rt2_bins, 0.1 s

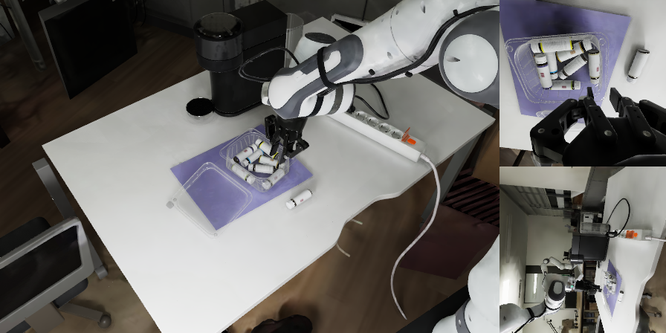R 591 75 119, 3 22 -97, -98 -19 -8, 32. Camera -30 518 959, 56 -32 -76, -50 -87 0

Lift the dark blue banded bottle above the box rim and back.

0 139 132 127 123 126 130 160
